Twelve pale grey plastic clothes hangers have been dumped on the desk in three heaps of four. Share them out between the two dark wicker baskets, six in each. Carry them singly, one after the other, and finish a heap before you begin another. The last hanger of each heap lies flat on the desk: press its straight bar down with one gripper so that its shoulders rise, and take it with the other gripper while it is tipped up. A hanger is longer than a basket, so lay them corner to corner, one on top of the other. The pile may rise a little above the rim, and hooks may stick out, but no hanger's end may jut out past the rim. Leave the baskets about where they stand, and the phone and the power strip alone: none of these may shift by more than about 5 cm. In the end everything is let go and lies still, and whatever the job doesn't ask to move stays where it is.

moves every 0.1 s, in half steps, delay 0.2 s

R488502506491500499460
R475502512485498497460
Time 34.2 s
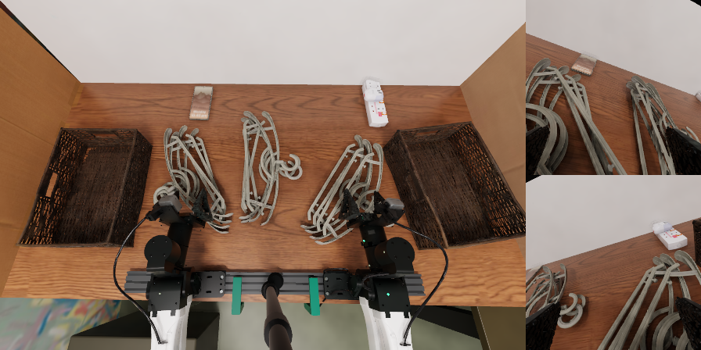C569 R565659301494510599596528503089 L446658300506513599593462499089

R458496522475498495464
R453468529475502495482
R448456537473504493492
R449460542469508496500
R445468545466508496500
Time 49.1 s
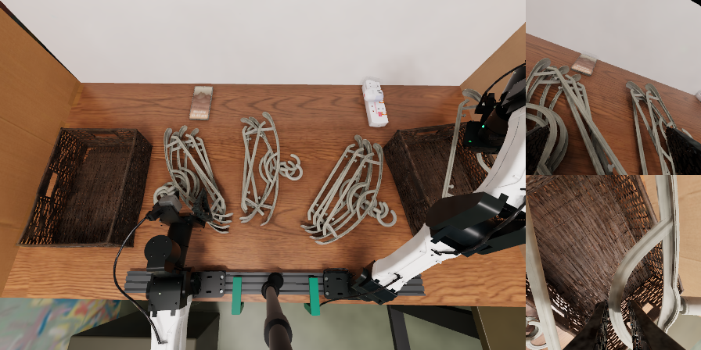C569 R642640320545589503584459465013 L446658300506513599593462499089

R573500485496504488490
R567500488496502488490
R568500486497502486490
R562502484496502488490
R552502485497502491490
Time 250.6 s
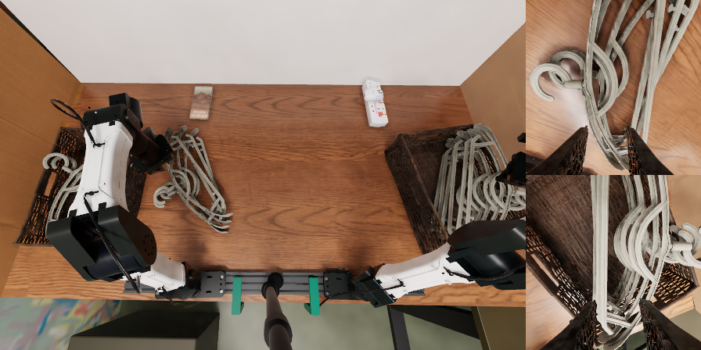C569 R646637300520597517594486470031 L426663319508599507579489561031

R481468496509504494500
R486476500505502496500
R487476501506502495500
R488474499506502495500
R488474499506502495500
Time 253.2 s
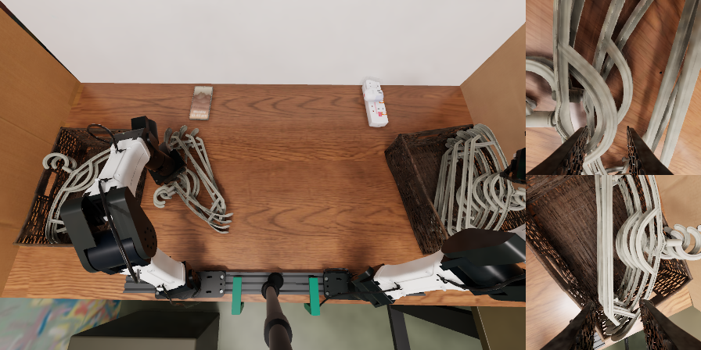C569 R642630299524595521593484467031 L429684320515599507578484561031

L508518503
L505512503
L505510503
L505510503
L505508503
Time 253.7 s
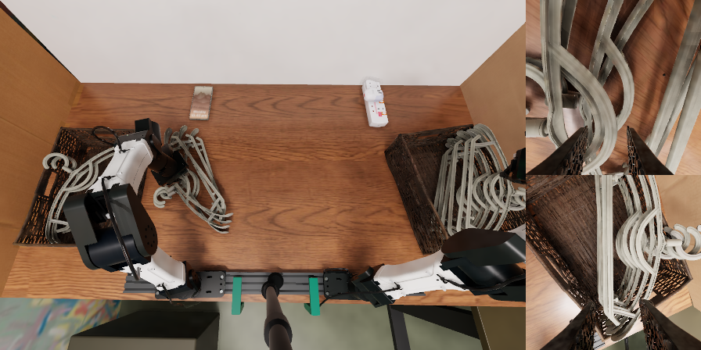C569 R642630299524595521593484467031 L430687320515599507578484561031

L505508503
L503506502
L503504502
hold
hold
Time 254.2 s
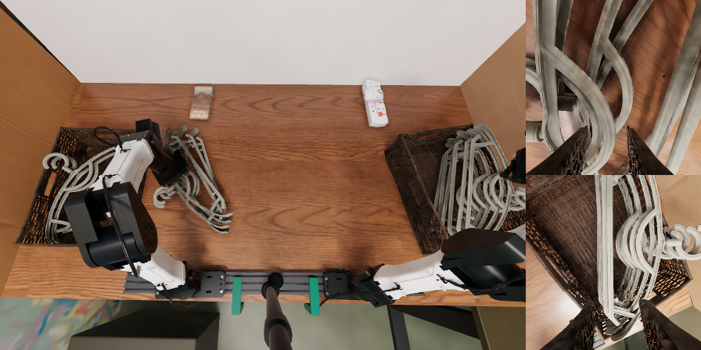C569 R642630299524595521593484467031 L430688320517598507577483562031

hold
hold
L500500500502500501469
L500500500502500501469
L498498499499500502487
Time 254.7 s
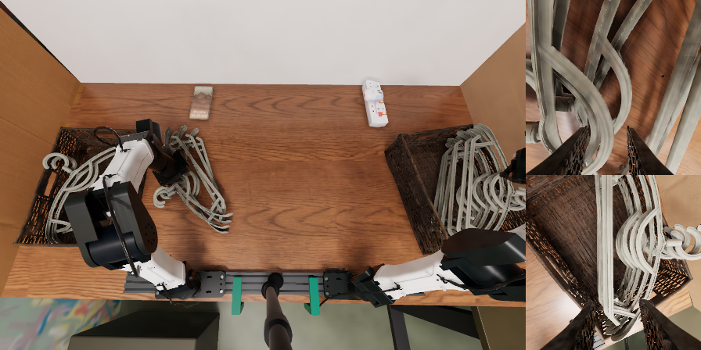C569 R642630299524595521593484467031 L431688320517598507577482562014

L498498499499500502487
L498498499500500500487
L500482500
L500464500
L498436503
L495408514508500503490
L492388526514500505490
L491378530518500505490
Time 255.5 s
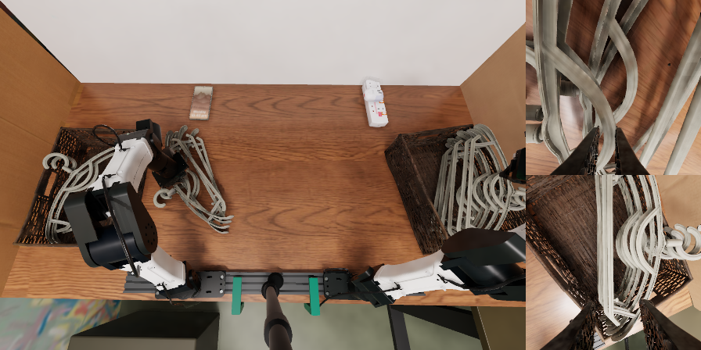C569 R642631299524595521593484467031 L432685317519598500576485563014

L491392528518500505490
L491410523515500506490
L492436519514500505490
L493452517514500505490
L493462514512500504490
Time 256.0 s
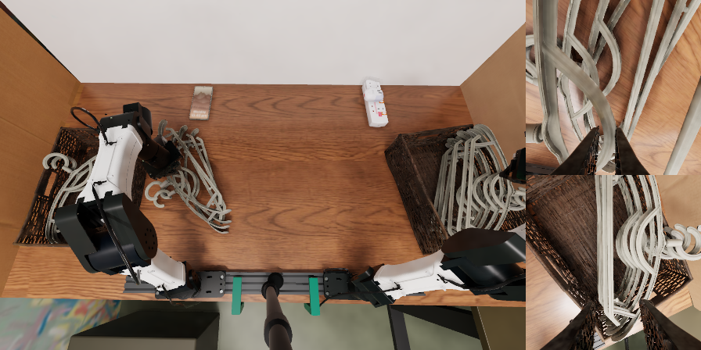C569 R642631299524595521593484467031 L431670319518598503576484563014

L494464513512500504490
L494464513512500504490
L494464513512500504490
L493468510509500504490
L495478507508500503490
L496492502
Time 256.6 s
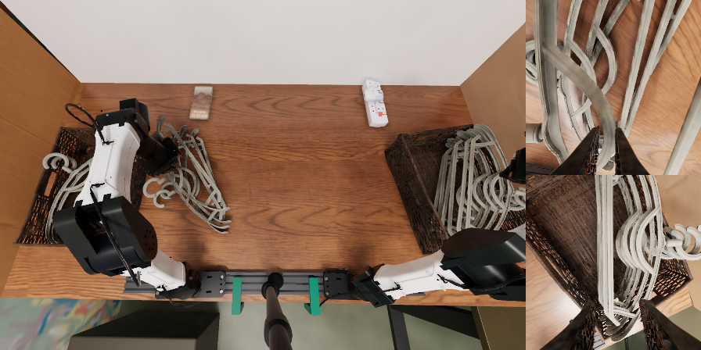C569 R642631299524595521593484467031 L431668321517598506576483562014

hold
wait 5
L491490499501506506490
L482478497503512509490
L464458502509522516490
L448444505514528522490
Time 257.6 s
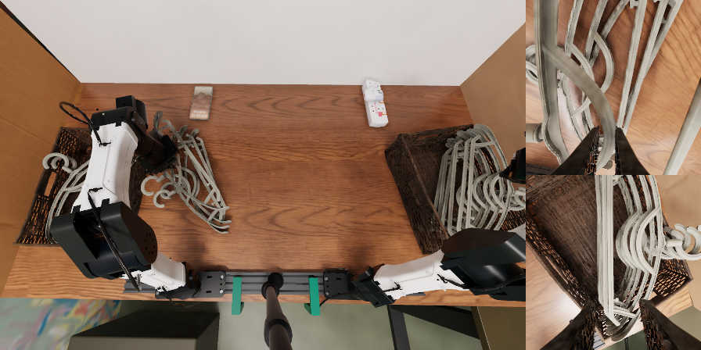C569 R642631299524595521593484467031 L430665321516598507578483561014

L429438507517534529490
L420440503516540533490
L413448503513542534490
L410454501511544534490
L435468499507534525490
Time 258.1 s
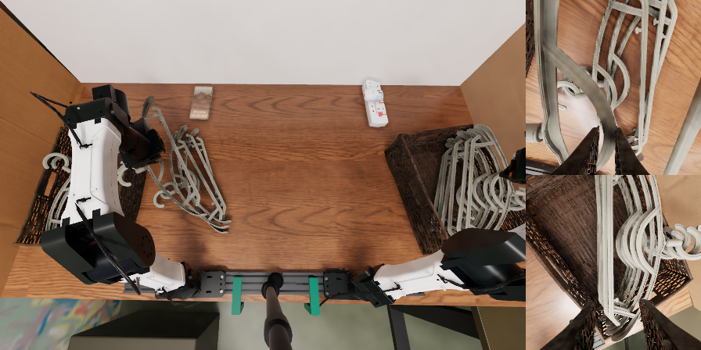C569 R642631299524595521593484467031 L419654321503599514590491544014

L435472499506536526490
L428470502508538527490
L437472503506530523490
L432470504506532526490
L424470504507536529490
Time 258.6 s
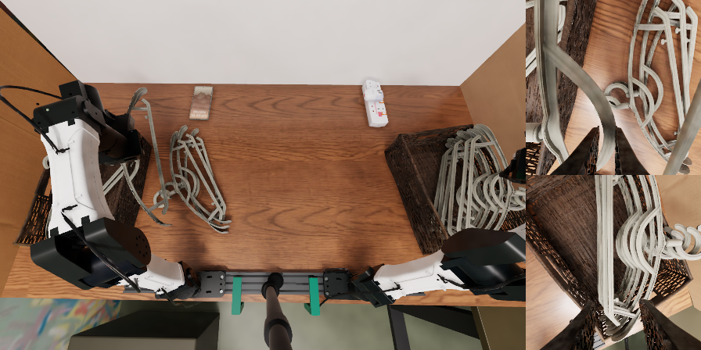C569 R642631299524595521593484467031 L405649321491598519597504525014

L436478504506528523490
L430476503503530527490
L424474504502534528490
L436478504503528524490
L430482503499530526490
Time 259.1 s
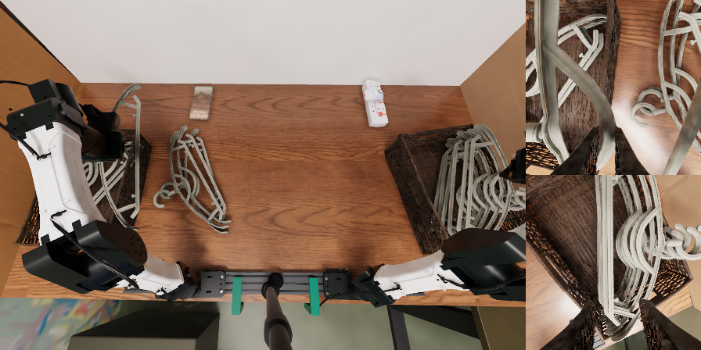C569 R642631299524595521593484467031 L393644321481595525598518508014

L423484505500534529490
L435486506498528523490
L430490503496530524490
L422492507495534528490
L431498508495528521490
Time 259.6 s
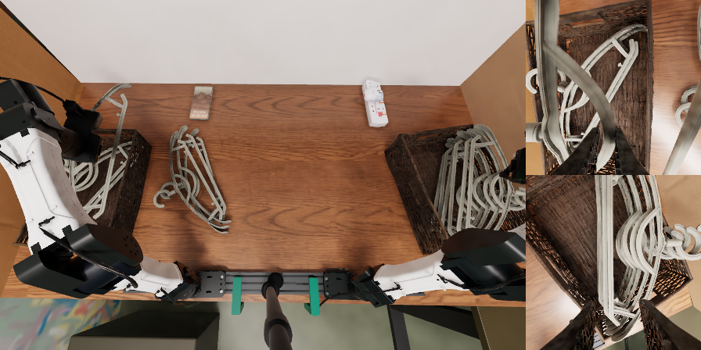C569 R642631299524595521593484467031 L381639321470590531594534493014

L429504507491528523490
L425506509490530525490
L434506508492526522490
L439512504490524518490
L443516505491522516490
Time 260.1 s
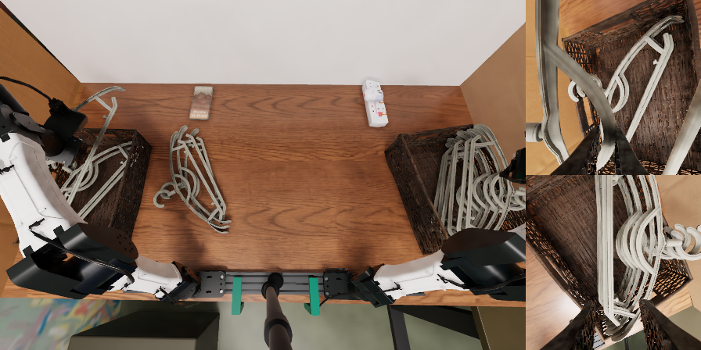C569 R642631299524595521593484467031 L367636321460584536584549478014

L445520506493520514490
L453522504492516512490
L468532504492512504490
L478540504494510498490
L482546502495506494490
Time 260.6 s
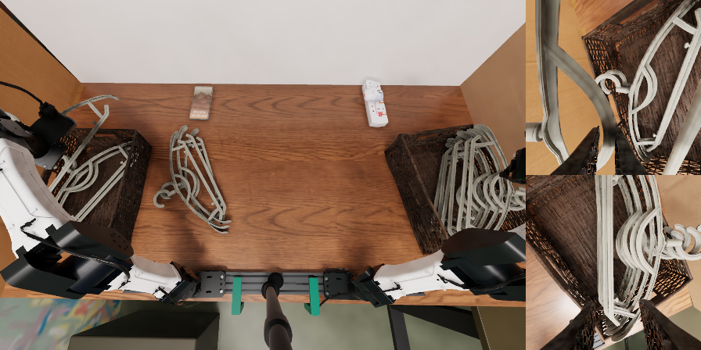C569 R642631299524595521593484467031 L359634320455580538575558468014

L486552503496504492490
L489558502494504491490
L492562502495504489490
L492556502495502489490
L494550501495502489490
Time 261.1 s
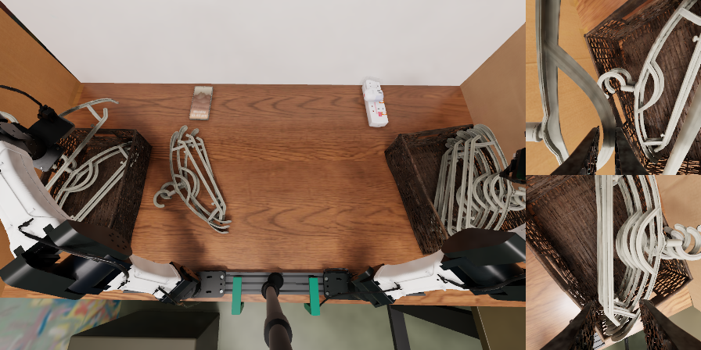C569 R642631299524595521593484467031 L357636320454580539574559467014

L495544504497502491490
L495542504497502491490
L495542504497502491490
L495542504497502491490
L498538503496502492490
L501524503496502495490
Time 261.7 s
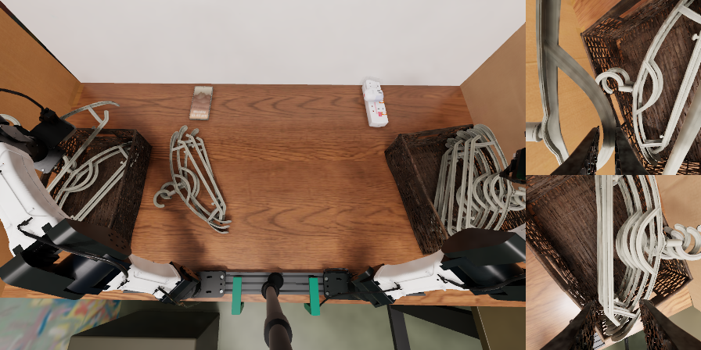C569 R642631299524595521593484467031 L356638320455581538575557467014

L501508503
hold
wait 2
L491518499501498498490
L485536497499498497490
L482562487497498493490
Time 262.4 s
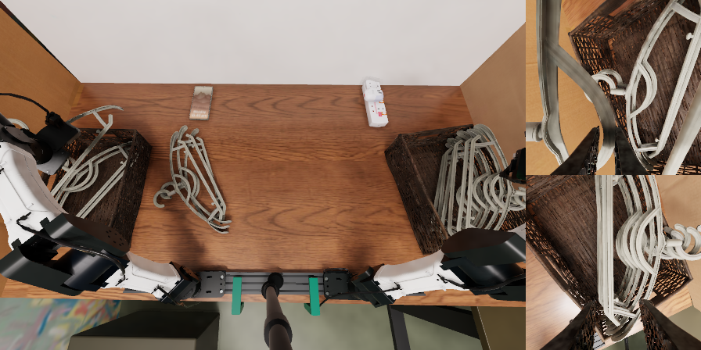C569 R642631299524595521593484467031 L356642320458583538576555465013

L481576482494498491490
L480578479494500491490
L480576479494502491490
L482574480494502491490
L483572479496502492490
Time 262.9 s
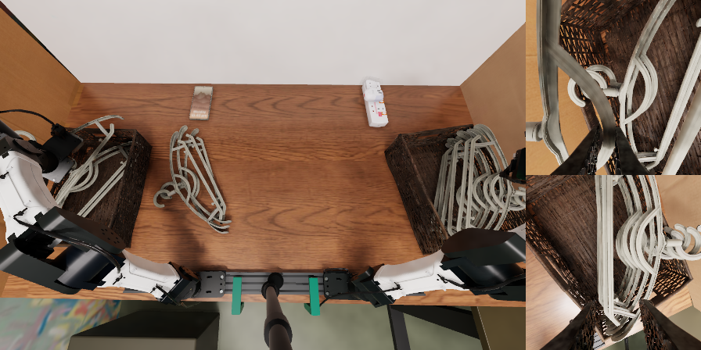C569 R642631299524595521593484467031 L351656317460585536579551466013

L490550486497502493490
L495546489493502495490
L496540495494504498490
L498542496491502499490
L502540497488502499490
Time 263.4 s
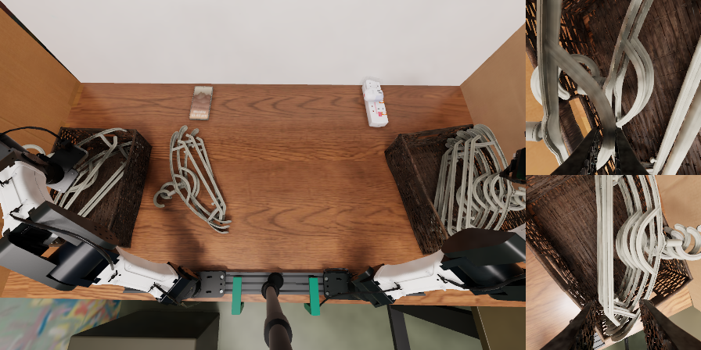C569 R642631299524595521593484467031 L348667315463586534580548464013

L503532499486500503490
L503526502487500505490
L504524501485498507490
L506518499487498505490
L504518501488498504490
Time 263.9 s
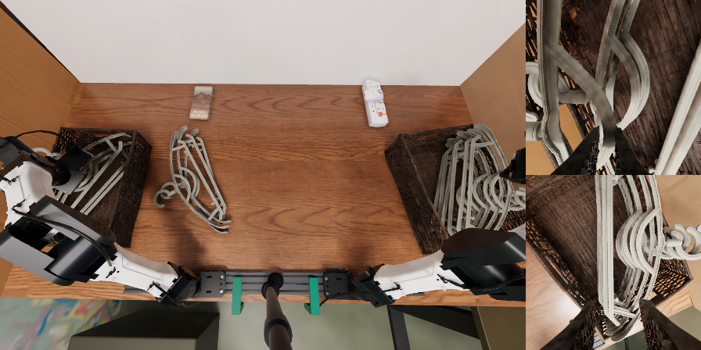C569 R642631299524595521593484467031 L348673315463588530579547461013

L505518503488498504490
L507520505488500504490
L505514503489500505490
L502506501492498504490
L502504501495498504490
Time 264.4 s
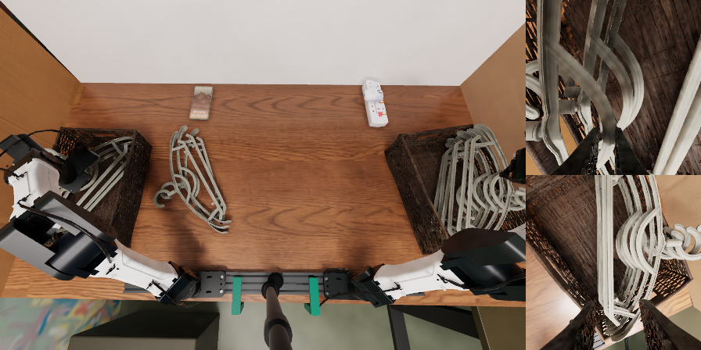C569 R642631299524595521593484467031 L349676316462589525579545458013

L502504501
L503504499
L503504499
L503504499
hold
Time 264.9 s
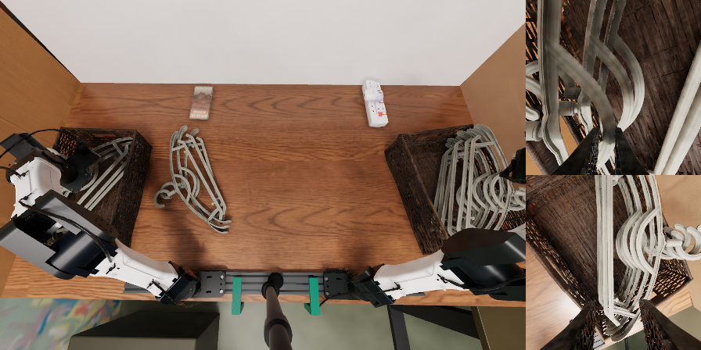C569 R642631299524595521593484467031 L349676316461589524578546458013

hold
hold
hold
L501502498498500499519
L501502498498500499519
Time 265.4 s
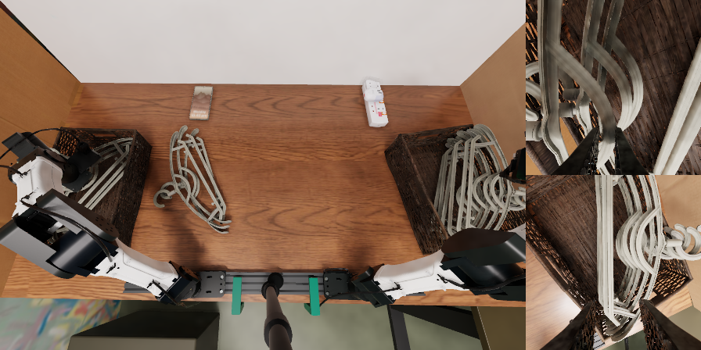C569 R642631299524595521593484467031 L349676316461589524578546458013

L500500500500500500515
hold
hold
hold
L507486497
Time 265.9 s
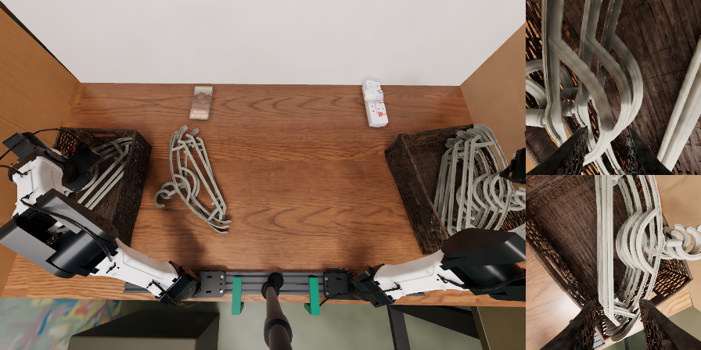C569 R642631299524595521593484467031 L349676316460589523578546458031

L513470495
L520440489
L520406492
L537392499510490500500
L544384514518480498500
L544398518520478499500
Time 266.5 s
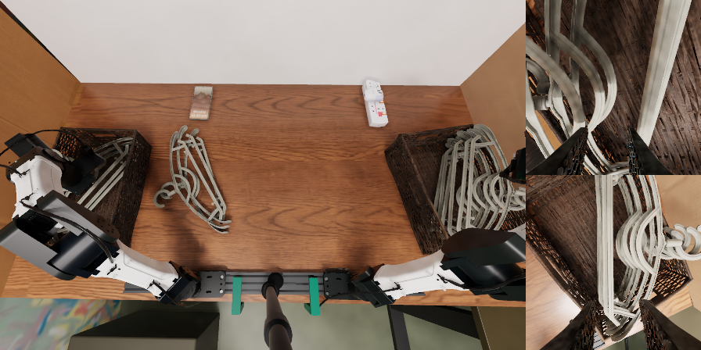C569 R642631299524595521593484467031 L355674311467593517582536455031

L551416518521470495500
L561428513519466486500
L551436514518470491500
L554434518521466490500
L565436516521462488500
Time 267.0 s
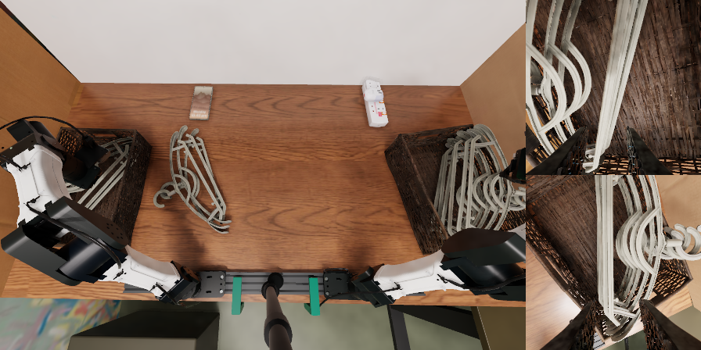C569 R642631299524595521593484467031 L369666312475596513591528469031

L554440518520468489500
L558444521522466489500
L566448517519462486500
L559452514518468488500
L563456514517466485500
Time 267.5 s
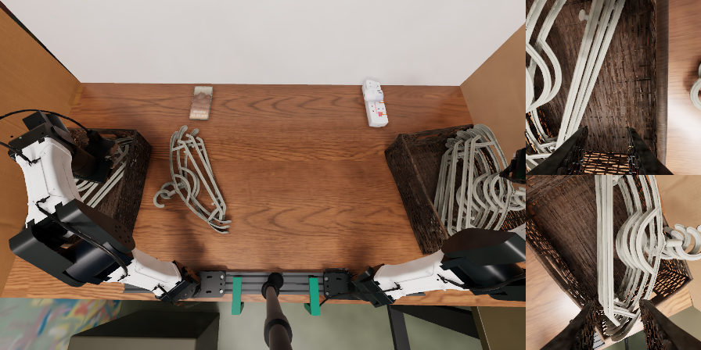C569 R642631299524595521593484467031 L381664312483598510598518488031

L572462511514462483500
L562464509513468485500
L569466509511466484500
L576470506509462480500
L564472506509466484500
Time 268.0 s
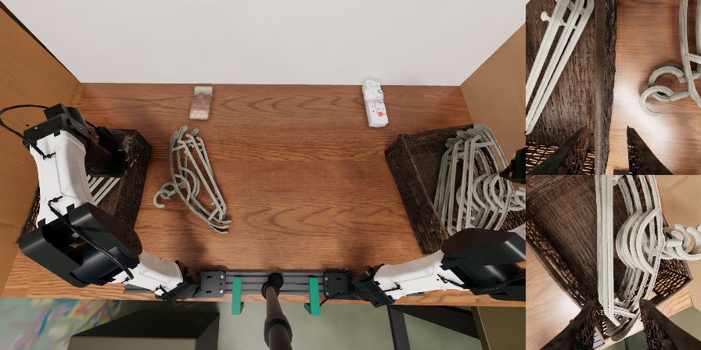C569 R642631299524595521593484467031 L394662314491599509599508507031

L572474508510464482500
L581478503506460480500
L570480500505466482500
L572482501505464482500
L578484500504462481500
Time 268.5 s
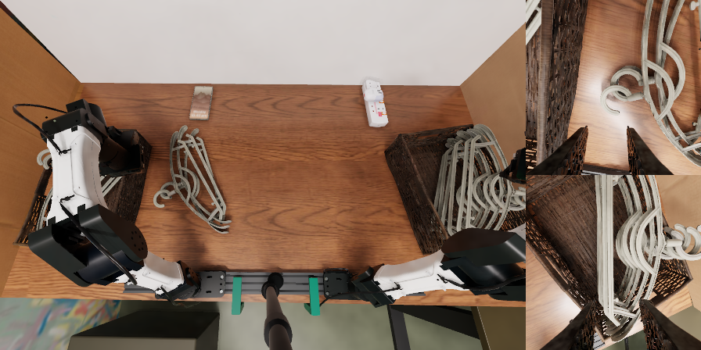C569 R642631299524595521593484467031 L408661315501600506596498527031

L570484497503466482500
L565488501503468482500
L554492499503472485500
L552496499502474487500
L546492500504478488500
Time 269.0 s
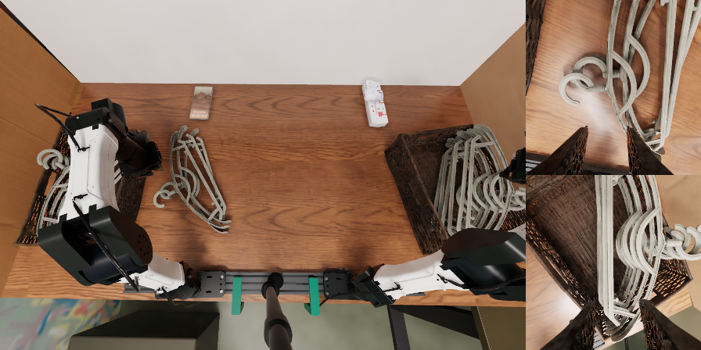C569 R642631299524595521593484467031 L420664315510599503589490545031

L530486502506484492500
L518490503508490496500
L510494502509494497500
L510496502508498498500
L510496502510498500500
